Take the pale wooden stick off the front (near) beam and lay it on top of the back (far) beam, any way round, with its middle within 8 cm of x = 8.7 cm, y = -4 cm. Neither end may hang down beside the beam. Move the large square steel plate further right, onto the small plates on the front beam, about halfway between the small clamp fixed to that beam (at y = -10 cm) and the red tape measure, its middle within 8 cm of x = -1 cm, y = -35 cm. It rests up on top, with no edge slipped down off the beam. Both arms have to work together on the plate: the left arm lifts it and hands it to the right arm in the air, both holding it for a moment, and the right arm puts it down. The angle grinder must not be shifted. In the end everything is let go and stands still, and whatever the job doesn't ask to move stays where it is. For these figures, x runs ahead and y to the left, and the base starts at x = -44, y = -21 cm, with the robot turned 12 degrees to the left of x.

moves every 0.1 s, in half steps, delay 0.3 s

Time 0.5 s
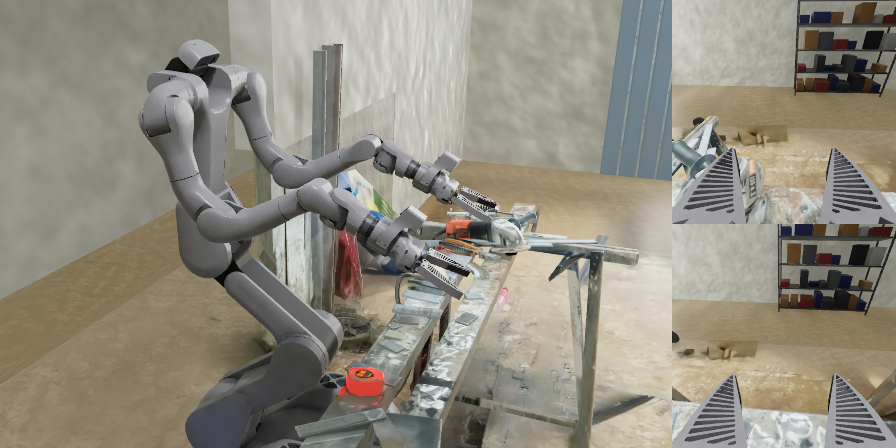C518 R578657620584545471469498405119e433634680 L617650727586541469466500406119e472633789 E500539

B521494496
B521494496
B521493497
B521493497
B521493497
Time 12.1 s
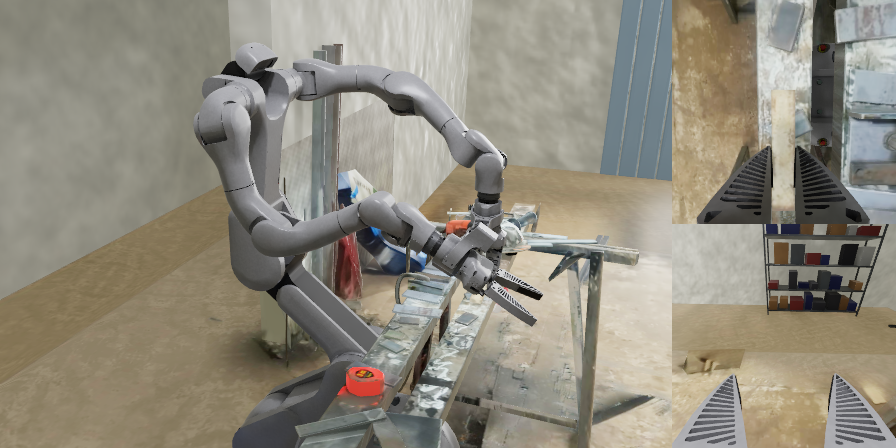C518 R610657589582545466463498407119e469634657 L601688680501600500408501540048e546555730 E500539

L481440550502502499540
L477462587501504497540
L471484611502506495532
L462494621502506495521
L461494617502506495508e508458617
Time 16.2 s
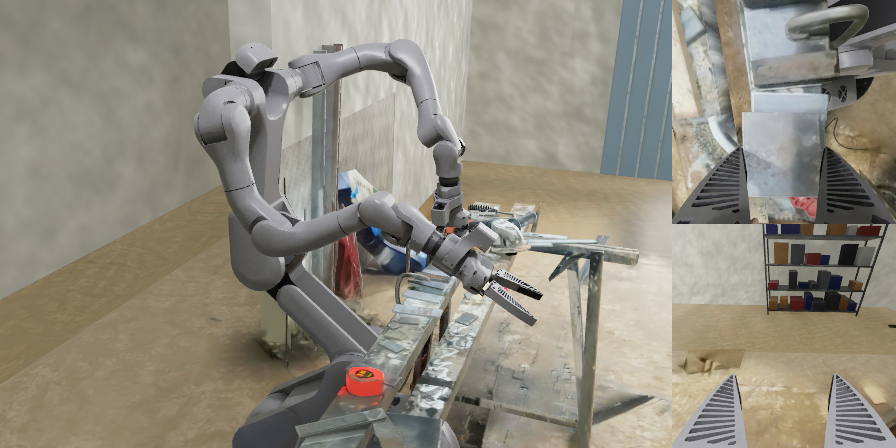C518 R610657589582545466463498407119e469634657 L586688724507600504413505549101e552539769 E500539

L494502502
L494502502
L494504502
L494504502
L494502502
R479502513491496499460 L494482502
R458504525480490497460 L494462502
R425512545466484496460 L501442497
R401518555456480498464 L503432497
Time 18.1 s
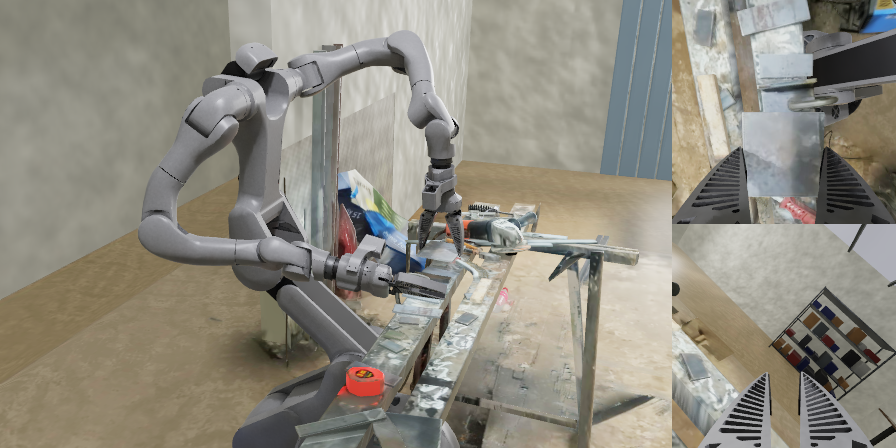C518 R558660621597510479493426433038e393632651 L573671699504600502413503548101e549533758 E500539

R407532591450474498500 L457506414499500503490
R424536601451474500500 L454504411
R451534599454476497500 L455504415499498503490
R470534598455478496500 L456504416
R491526575466486496500 L468504435499500503490
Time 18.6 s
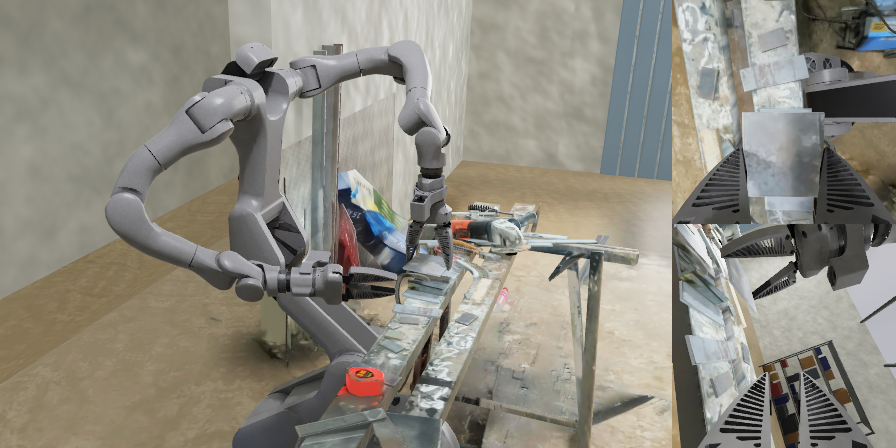C518 R534665643600501499501403474038e377619646 L562671677502600501412501548101e547537742 E500539

R501516551477490496500 L472504451
R503504523488496498500 L485502474
R502500506 L494500490
hold
hold
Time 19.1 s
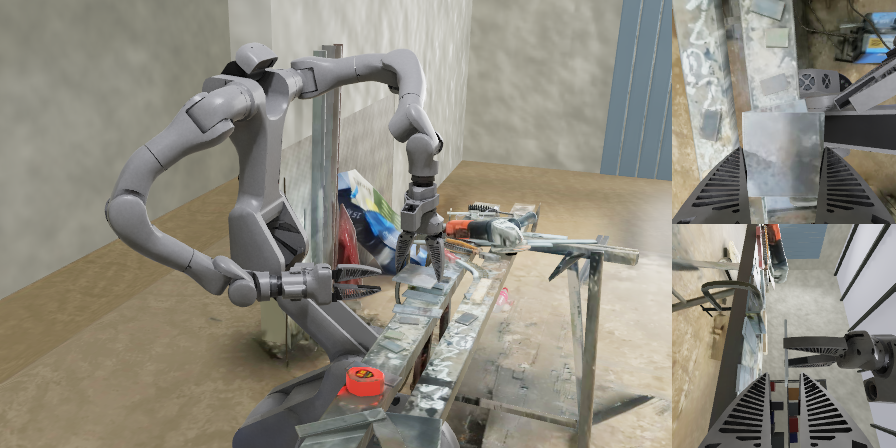C518 R530671660599500511500400500038e377619646 L555671663501600500412501548101e543540730 E500539

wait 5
R520496503
R534494504
R536490503
R531492503
R527494502
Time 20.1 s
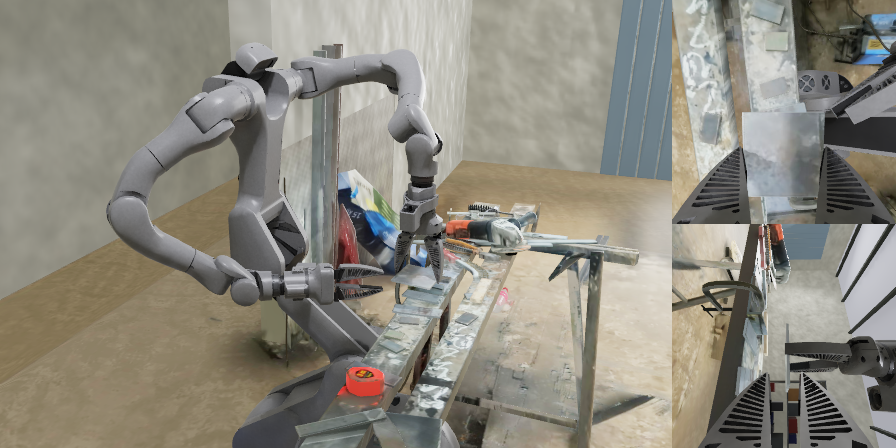C518 R533671660599501511501400500038e378620646 L555671663500600500412500548101e543541729 E500539

R522496502
R516498502
R513498501
R512500502
R512500502
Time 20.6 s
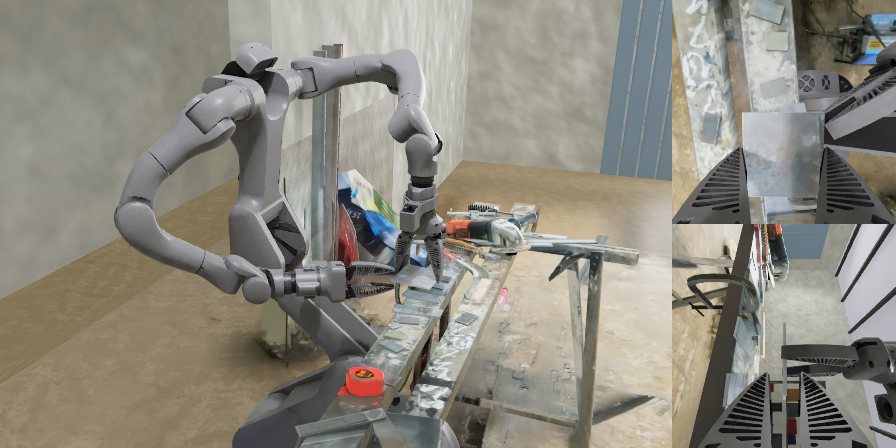C518 R539670661599500511500400500038e381623647 L555671663500600500412500548101e543541729 E500539

R513500501
R510500503
R505498502500500500462
R501500504500500500462
R501498502500500500482
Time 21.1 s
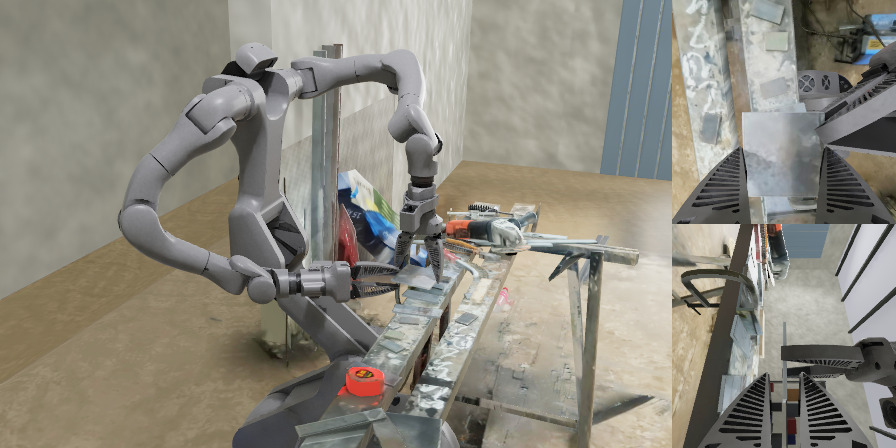C518 R542670661599500511500400500038e383625647 L555671663500600500412500548101e543541729 E500539

hold
hold
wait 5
L500500500500500500519
L500500500500500500519
L500476500500500500518
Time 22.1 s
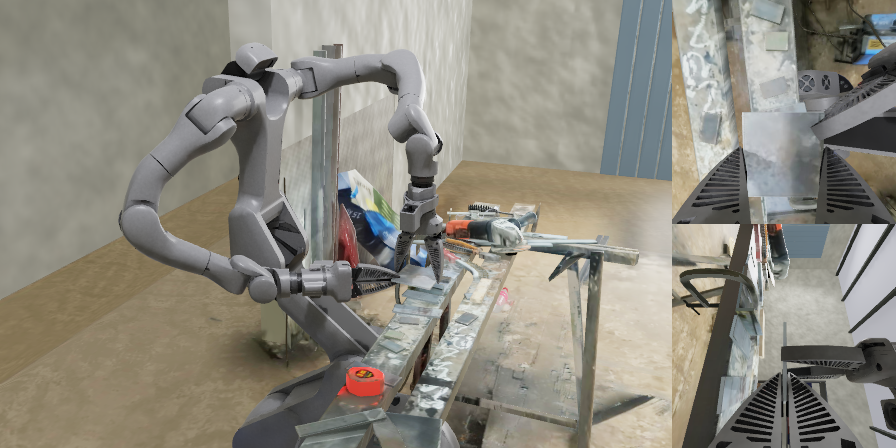C518 R542670661599501511500400500005e383625648 L555671663500600500412500548101e543540730 E500539

R499496503 L500452500500500500505
R489504478499502498496 L516444539
R478514457499506498496 L532448580
R465530423500510500496 L544466611
R454536406501512502496 L548480621
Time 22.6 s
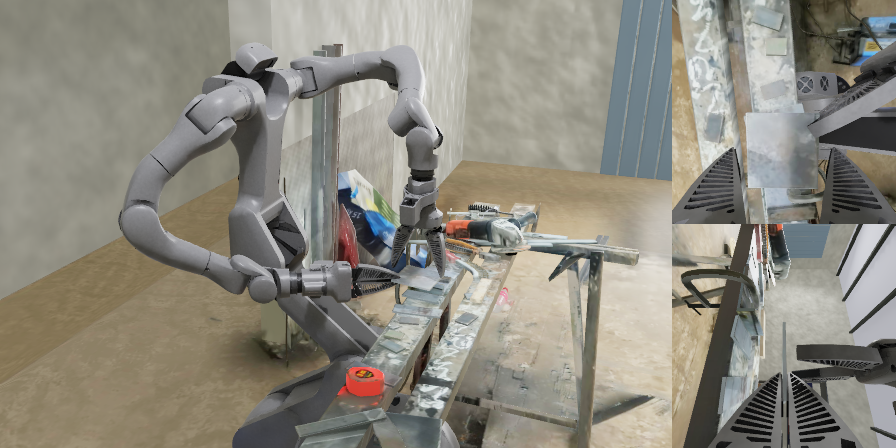C518 R541670661599500511500400500005e383625647 L555665665500600500412500548118e543536735 E500539

R449540400501512502495 L549486616
R449542404500510500495 L546486609
R463542424500508500495 L534488581
R473542444501506502495 L526490554
R489536466 L514494525
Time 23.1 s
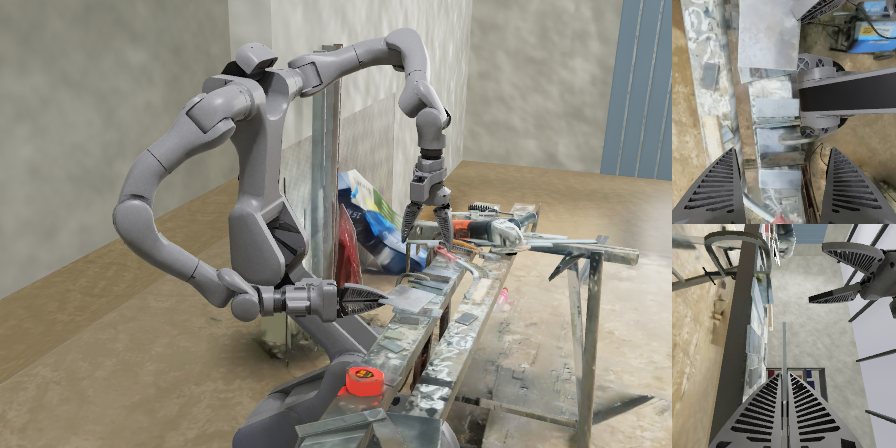C518 R531679639600500502500400500006e381623644 L565660694500600501412499548118e547528755 E500539

R497534482 L506496509
R503524492
R504516494
R503510497
R502506499
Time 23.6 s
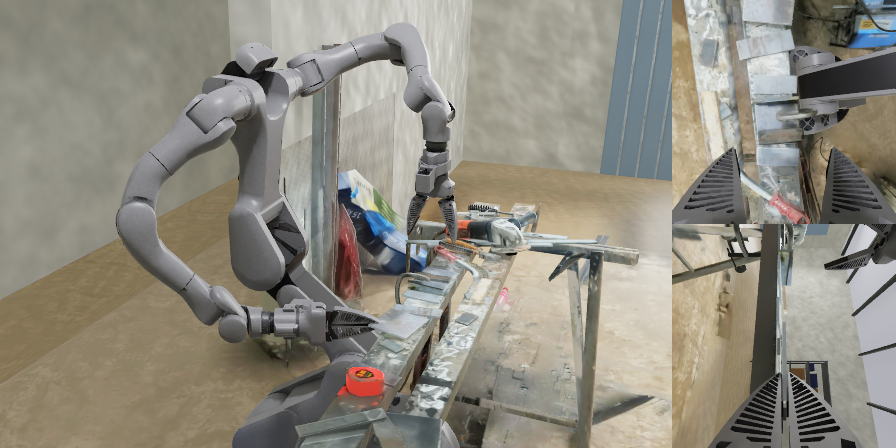C518 R527687632600501500501400500006e383624643 L568659700500600500412500547118e547526765 E500539

R500504500
R500504500
R500504500
R500506500
R500504500
R500504500
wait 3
R498502501500500500525
R498502501500500500525
R478500500500500500538
R461498498499500498522
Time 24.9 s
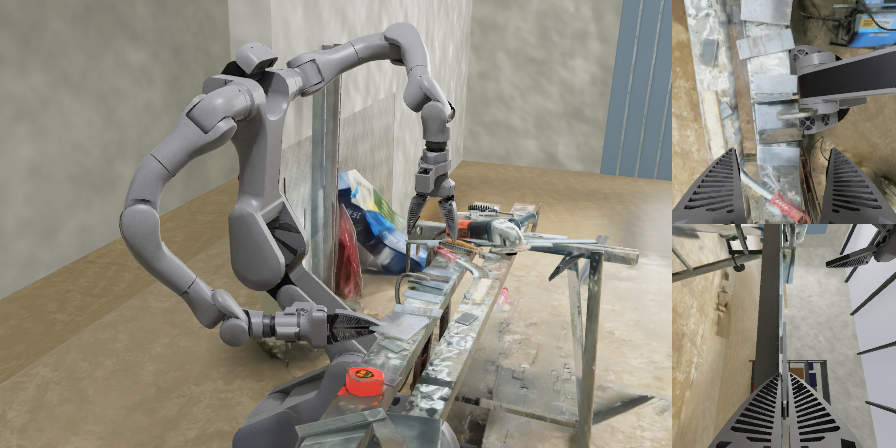C518 R528689632600500499500400500010e384625644 L568659701500600500412500548118e547526765 E500539

R436498497499500498511
R421498495
R429500496
R445502496e473482517
R471500492e485492517
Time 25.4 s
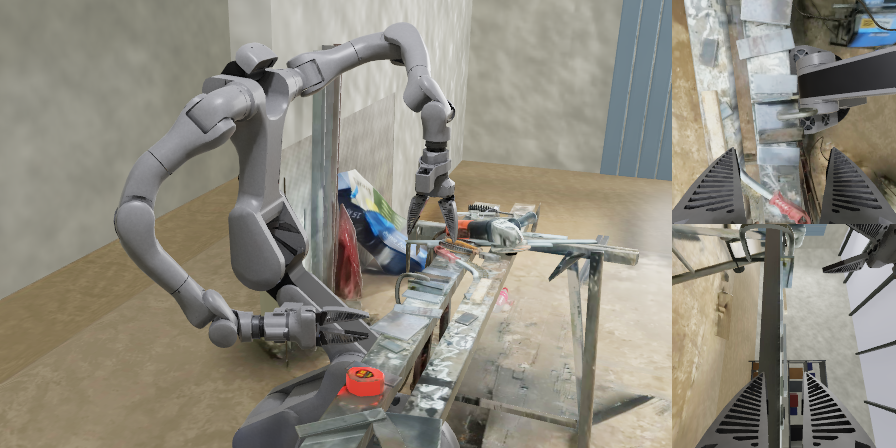C518 R517689633600499500499400500047e381622645 L568659701500600500412500548118e547526765 E500539

R487502499
R497496497
R499496498
R499496498
R499496498
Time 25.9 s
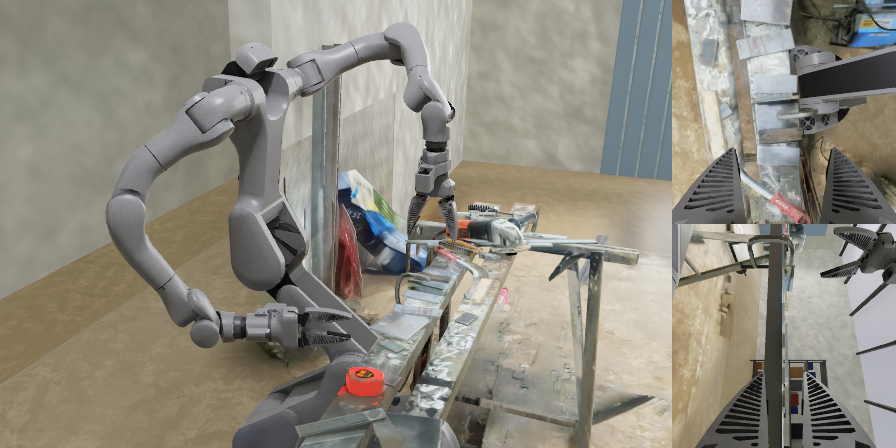C518 R510689632600500500500400500047e377619646 L568659701500600500412500548118e547526765 E500539

hold
hold
hold
hold
hold
hold
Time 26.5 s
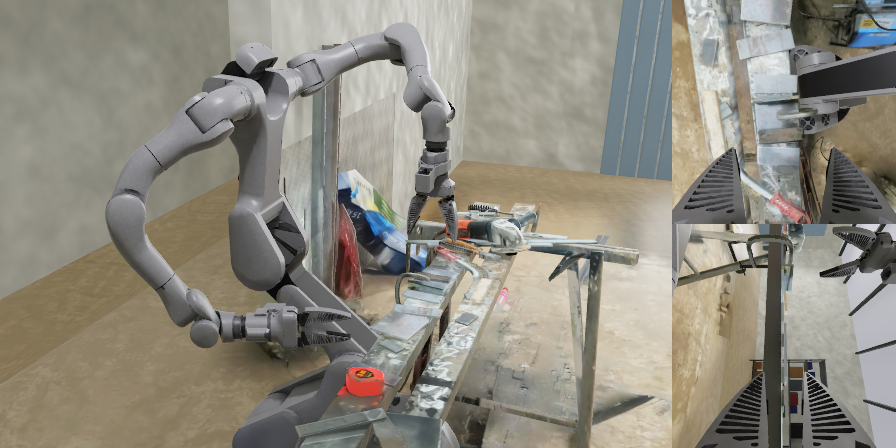C518 R510689632600500499500400500047e377619646 L568659701500600500412500548118e547526765 E500539

hold
hold
hold
hold
hold
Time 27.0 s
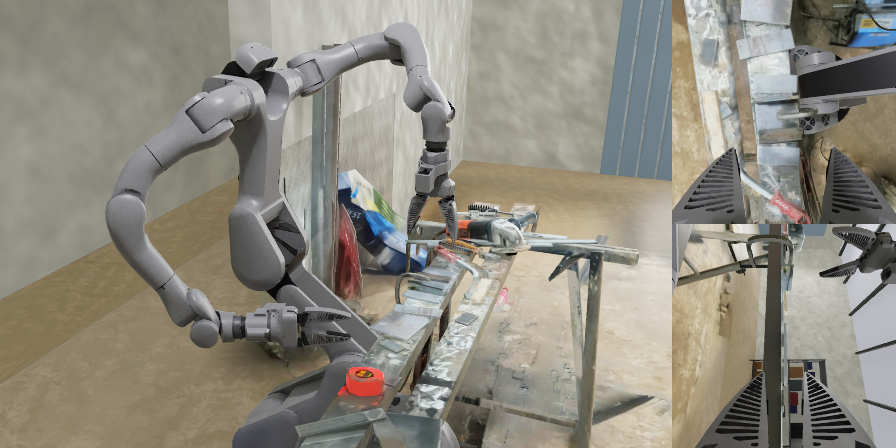C518 R510689632600500499500400500047e377619646 L568659701500600500412500548118e547526765 E500539

hold
hold
hold
hold
hold
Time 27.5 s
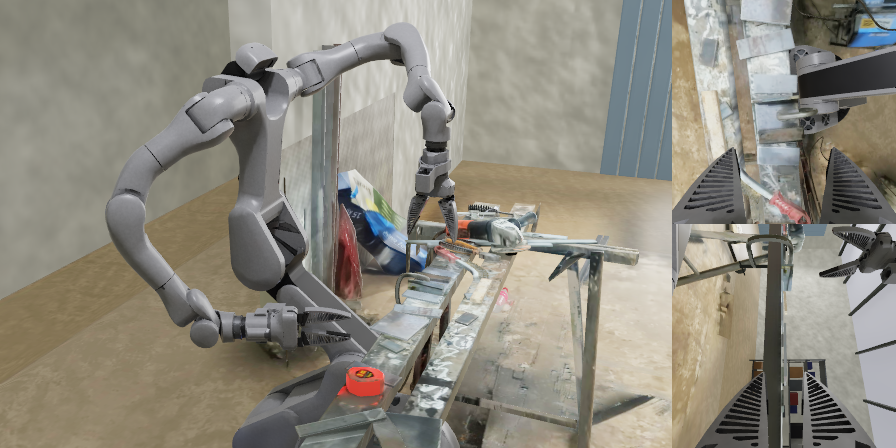C518 R510689632600500499500400500047e377619646 L568659701500600500412500548118e547526765 E500539

done
